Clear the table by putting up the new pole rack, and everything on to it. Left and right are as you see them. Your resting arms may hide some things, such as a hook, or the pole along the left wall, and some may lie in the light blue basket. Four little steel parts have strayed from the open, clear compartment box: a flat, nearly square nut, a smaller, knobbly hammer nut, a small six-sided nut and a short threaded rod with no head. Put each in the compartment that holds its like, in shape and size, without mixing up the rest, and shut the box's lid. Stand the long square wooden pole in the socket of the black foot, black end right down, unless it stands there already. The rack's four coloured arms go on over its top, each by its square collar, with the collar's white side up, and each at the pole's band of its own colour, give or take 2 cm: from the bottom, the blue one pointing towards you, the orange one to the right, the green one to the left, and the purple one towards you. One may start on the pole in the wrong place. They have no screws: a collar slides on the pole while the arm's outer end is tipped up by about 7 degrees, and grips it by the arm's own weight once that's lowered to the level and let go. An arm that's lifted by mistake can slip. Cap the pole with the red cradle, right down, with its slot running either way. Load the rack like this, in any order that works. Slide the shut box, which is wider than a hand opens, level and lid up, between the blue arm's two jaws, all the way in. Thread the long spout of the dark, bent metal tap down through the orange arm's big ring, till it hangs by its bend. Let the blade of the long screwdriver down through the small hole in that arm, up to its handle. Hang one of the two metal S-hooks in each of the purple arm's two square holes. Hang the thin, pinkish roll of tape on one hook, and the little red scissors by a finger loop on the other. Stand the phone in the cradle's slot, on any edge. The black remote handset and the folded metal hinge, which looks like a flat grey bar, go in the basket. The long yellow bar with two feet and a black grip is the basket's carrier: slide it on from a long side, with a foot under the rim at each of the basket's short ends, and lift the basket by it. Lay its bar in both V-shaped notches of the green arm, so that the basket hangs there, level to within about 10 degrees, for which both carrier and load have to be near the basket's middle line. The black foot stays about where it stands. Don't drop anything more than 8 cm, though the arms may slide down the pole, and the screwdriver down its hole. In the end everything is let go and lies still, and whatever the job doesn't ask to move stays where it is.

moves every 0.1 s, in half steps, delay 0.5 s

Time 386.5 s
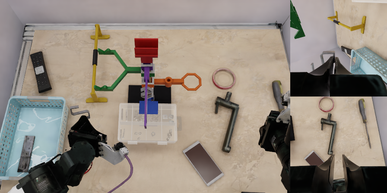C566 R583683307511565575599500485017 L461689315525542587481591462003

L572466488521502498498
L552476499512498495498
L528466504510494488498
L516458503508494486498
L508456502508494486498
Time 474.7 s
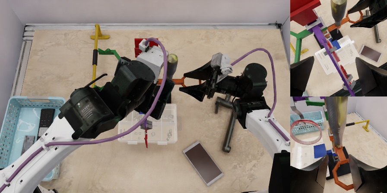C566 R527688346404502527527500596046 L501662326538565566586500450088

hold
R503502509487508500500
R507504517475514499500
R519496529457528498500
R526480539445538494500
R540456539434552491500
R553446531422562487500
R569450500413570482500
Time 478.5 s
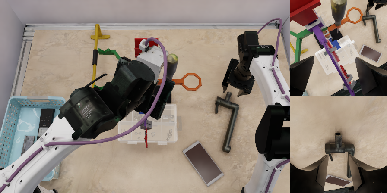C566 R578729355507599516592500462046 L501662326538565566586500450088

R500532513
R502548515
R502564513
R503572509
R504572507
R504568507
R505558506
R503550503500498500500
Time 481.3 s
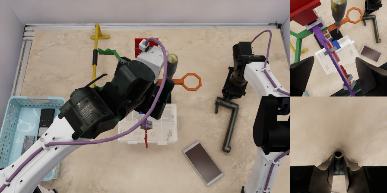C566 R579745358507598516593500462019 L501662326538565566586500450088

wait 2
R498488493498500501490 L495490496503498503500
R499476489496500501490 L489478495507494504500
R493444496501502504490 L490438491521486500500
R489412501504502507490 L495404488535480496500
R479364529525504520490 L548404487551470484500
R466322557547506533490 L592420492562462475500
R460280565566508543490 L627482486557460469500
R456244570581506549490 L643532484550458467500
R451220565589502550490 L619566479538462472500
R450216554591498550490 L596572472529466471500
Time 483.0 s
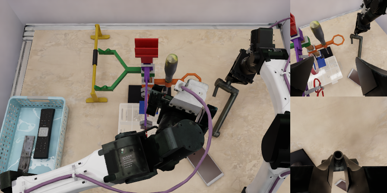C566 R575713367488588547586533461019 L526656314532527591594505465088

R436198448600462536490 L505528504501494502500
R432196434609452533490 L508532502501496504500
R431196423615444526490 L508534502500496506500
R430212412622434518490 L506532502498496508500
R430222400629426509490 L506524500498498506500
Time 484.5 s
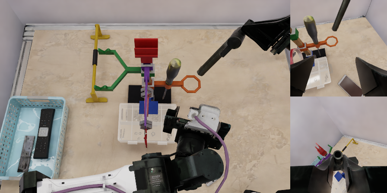C566 R558629351420487558548545576019 L532662311525518595597500474088

R487446459533502493490 L498494499
R489446467528506498490 L498494499
R492446472525508499490 L498494499
R491446474525508501490 L498494499
R492448477522508502490 L498496499
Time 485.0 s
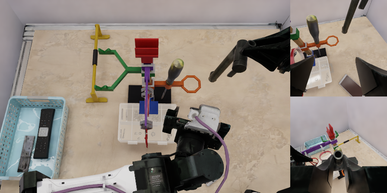C566 R557631339408492538537515592019 L531662311525519595597501474088

R496458486520508504490 L498496499
R500470500513508504490 L498496499
R505480512508506507490 L498496499
R506488516503506505490 L498496499
R504492514 L498496499
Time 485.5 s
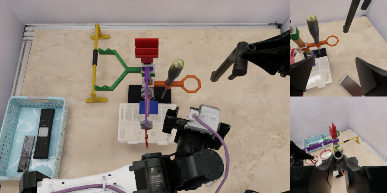C566 R556628335407493537536508593019 L531662311525519595597501474088

R505498512
R503506509
R502510507
R502510507
R502508507
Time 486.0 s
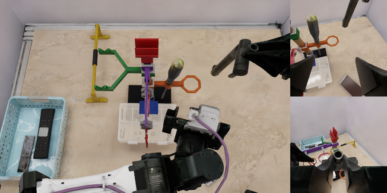C566 R556624334409489539539501592019 L531662311525519595597501474088

R501508504
R500504500
R499502496
R497500495
R497500495
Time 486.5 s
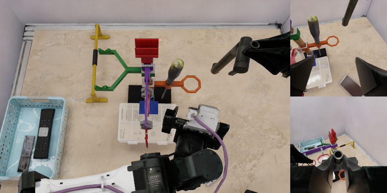C566 R556624335409489540540503592019 L531662311525519595597501474088

R499500496
R499500496
R497500495
R497500495
R499500496
R499500496
R489514503497500497490
R478528510493504494490
R466528511493504494490
R457520506496506493490
R456518501499508489490
R461522499502510486490
R452532500501512482490
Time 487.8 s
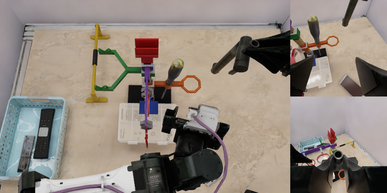C566 R557626337409490541541504591019 L531662311525519595597501474088

R438540498500510479490
R425536494502506478490
R420530489504502478490
R433514480509496484490
R443494475514490489490
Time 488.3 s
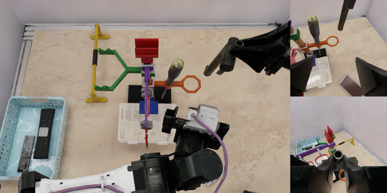C566 R549631340412495547547507588019 L531662311525518595597501474088

R464476473518486495490
R473466471520484498490
R479460471521482500490
R479458466520478502490
R477454464520476502490
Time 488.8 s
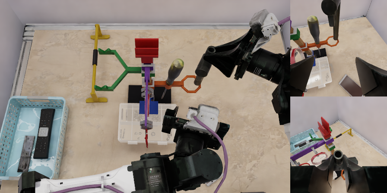C566 R536642342417510554555509583019 L531662311525518595597501474088

R475454463522476502490
R475456463520476504490
R477462466518478503490
R481470471513480504490
R488478478510484503490
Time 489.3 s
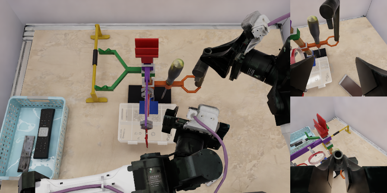C566 R536643343419512557558508581019 L531662311525518595597501474088

R492486485506490502490
R496498493
R500504500
R501508504
R503508505
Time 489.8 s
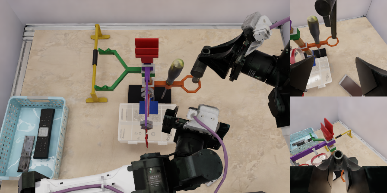C566 R533638340414507551551502586019 L531662311525518595597501474088

R503508505
R503508505
R503508505
R503508505
R503508505
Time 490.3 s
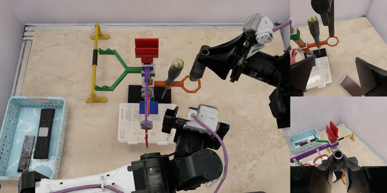C566 R533636338413505548548500588019 L531662311525518595597501474088

R503508505
R503516505498502499490
R502526507501504502490
R500542506
R500554506
R498550506
R496542505
R496538505506500502490
R495536503508500502490
R493544502508500502490
R494550500508500502490
R492558500508500502490
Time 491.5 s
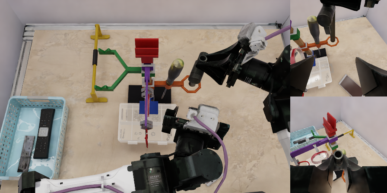C566 R533647339413507550550502587019 L531662311525518595597501474088

R493560502508500502490
R493558502508500502490
R493556502508500502490
R493554502510500503490
R493556502510498503490
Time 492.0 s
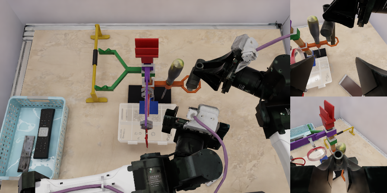C566 R533657339414507550550502586019 L531662311525518595597501474088

R493558502508498502490
R493560504508498502490
R493558504
R491560503504500501490
R491556503
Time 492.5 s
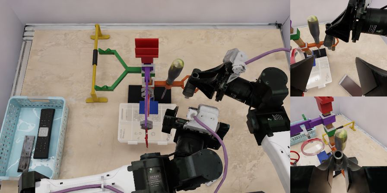C566 R532671340414507551551502586019 L531662311525518595597501474088

R491550503499500502490
R493544504498500501490
R495542503
R497534503
R496528501
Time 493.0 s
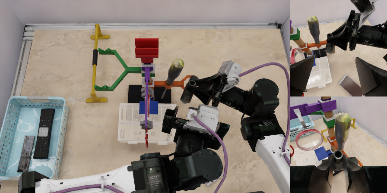C566 R531681339414505550550500586019 L531662311525518595597501474088

R495522503
R496520501
R496520501
R498522501
R498522501494498500490
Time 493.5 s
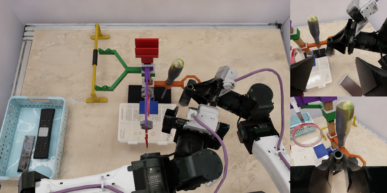C566 R531685339414505550550500586019 L531662311525518595597501474088

R498514501
R498512499
R499510498
R501510496
R501510496
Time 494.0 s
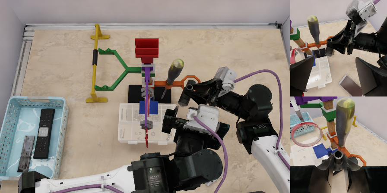C566 R530686339414505550550499586019 L531662311525518595597501474088

R501510498
R501510498
R501508498
R501508498
R501508498
R501508498
R501508498
R501508498
R501508498
R501508498496500499523
R499508498496500499523
R499508498496500499522
R501508498
R501506498
R501506498
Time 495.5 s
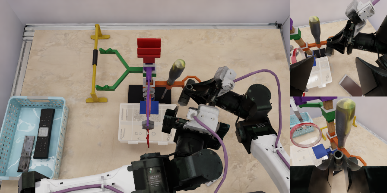C566 R530686340414505550550499586020 L531662311525518595597501474088

hold
R509500490498498499500
R518500480496496499500
R539486468
R557470455
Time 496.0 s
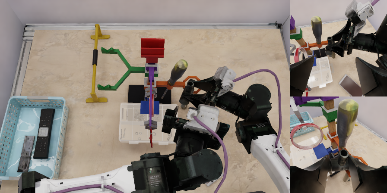C566 R530687339414506550550501586042 L531662311525518595597501474088

R558462459504500499500
R550466467506500500500
R523484478
R512500489
R504504495
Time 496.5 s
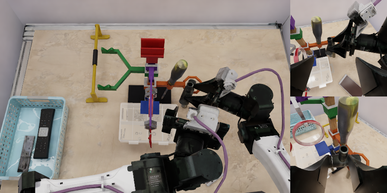C566 R534686337413507550550504587042 L531662311525518595597501474088

R503502497
hold
R504500499
hold
hold
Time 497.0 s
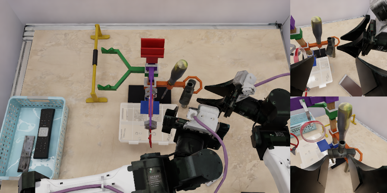C566 R540682333414506550550502587042 L531662311525518595597501474088

hold
hold
hold
R506504500492508500500 L502500501500500500460
R515510500484518499500 L500500500500500500460
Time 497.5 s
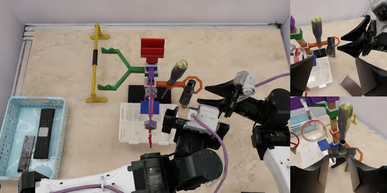C566 R541682333413506550550501587042 L531662311525518595597501474088

R528510496472532496500 L499488504501500496466
R542510492464546495500 L495476509500500492494
R564514475455562491500 L487446517501498482500
R582512462450574487500 L477416527504498472500
R601514449447584482500 L460370536506496458500
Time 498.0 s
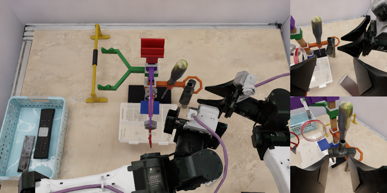C566 R541683332414507550550503586042 L531662311525518595597501474050

R615520438442592478500 L438332546510494447500
R624530435440594476500 L413294547513492437500
R631536431439596475500 L396274540517492430500
R631534433442590472500 L384274530519492430500
R629524432446586471500 L379288522521494435500
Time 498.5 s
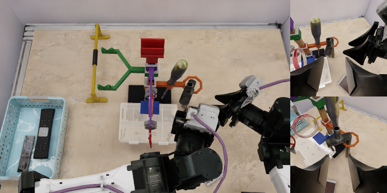C566 R550683326434524571575514565042 L531659313527518595596497473045

R613512442458574473500 L375304515522496440500
R599500448466564475500 L371314507524496442500
R573498465477548480500 L363320497525496445500
R554492479486536485500 L356320486527496445500
R536490492492524491500 L347326473529498446500
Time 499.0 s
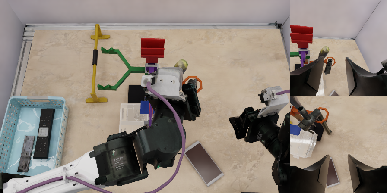C566 R570685314479554581598513517042 L516626321523501597592466478045

R521486498499516496500 L343332466530498448500
R515482505503512497500 L340346454533498453500
R512482508504510499500 L341356446535498460500
R510482509504510499500 L341394461530488482500
R509482511504508499500 L340422477529478502500
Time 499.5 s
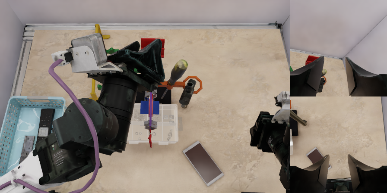C566 R581686306505567574600501492042 L494597323515483597579443478045

R507484511504508499500 L384500524510470536500
R504490507 L440566561489468564500
R503494505 L491630591468474580500
R501496504 L519666612455478587500
R499496504 L510682612448482583500
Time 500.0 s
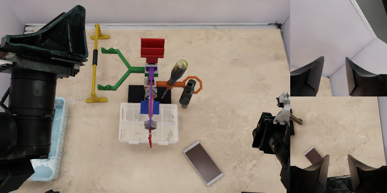C566 R583685306508567573599500488042 L463574319501465594567431473045

R499498504 L494682603447484578500
L468672580448486568500
L452664563450486562500
L439666551447488557500
L432668540447488553500
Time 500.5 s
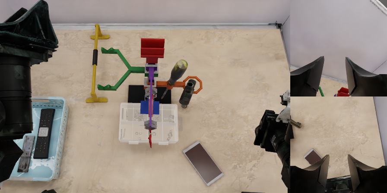C566 R584684306511567573599500485042 L453593334490476597591459499045

L421668526444490548500
L416666515443490545500
L413662497442492539500
L410662486441494537500
L413664478439496528500
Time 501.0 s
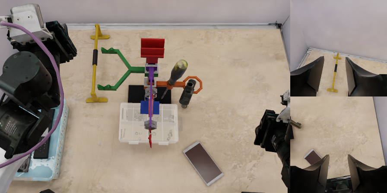C566 R584684306511567574599500485042 L444627349482505598598499518045

L416664473439498521500
L441662495441500507500
L465668519441504495500
L515652567452508479500
L550636597462510468500
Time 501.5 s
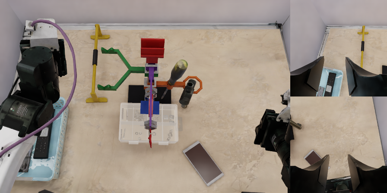C566 R584684307511566574599500485042 L428661351470536588594530519045

L585594620479508458500
L602552633498504451500
L608536626504502453500
L614542614503502455500
L599542594501502461500
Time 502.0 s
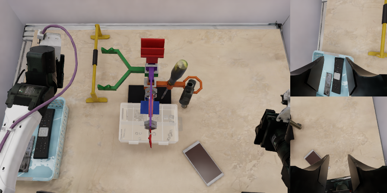C566 R584684307511566574599500485042 L422694356471567568594534506045

L583542577500500466500
L559524555502498473500
L541504544506498481500
L525486528508498488500
L516476522509498490500
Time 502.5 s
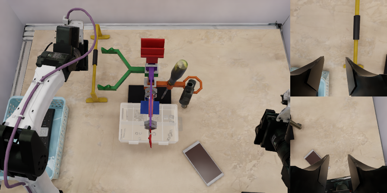C566 R584684307511566574599500485042 L440710379490577563599512502045

L511472520511498493500
L507474519510498495500
L506476516510498495500
L506476516509500497500
L506478516507500496500
